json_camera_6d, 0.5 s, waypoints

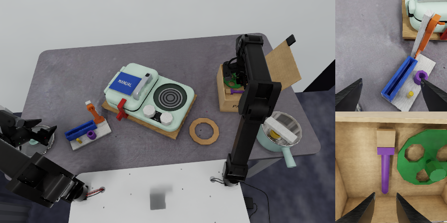R 344 -136 918, 26 45 86, 5 -89 45, 26. L -454 51 745, 32 -32 89, 92 34 -21, 71. Camera 865, -1 -50 -87
{"right": {"position": [0.344, -0.136, 0.918], "rotation": [-0.965, 0.071, 0.251, 0.051, -0.892, 0.449], "gripper": 0.026}, "left": {"position": [-0.454, 0.051, 0.745], "rotation": [0.235, -0.883, -0.406, 0.918, 0.338, -0.205], "gripper": 0.071}}

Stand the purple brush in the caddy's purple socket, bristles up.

{"right": {"position": [0.353, -0.137, 0.922], "rotation": [-0.961, 0.105, 0.255, 0.034, -0.873, 0.487], "gripper": 0.025}, "left": {"position": [-0.454, 0.051, 0.745], "rotation": [0.235, -0.883, -0.405, 0.919, 0.338, -0.204], "gripper": 0.072}}
